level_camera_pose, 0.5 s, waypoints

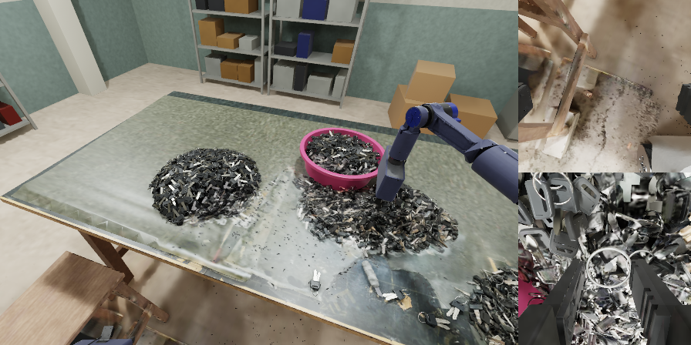R 378 572 530, 1 100 0, -38 1 -92, 25. L -435 903 226, -1 86 51, 100 0 2, 82. Base. Camera 670, 0 66 75, 100 -1 0
R595643382501600500462501408025 L391726306499586551600500502082 B500500500

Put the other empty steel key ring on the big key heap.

R595648382501600500462501408018 L391726307
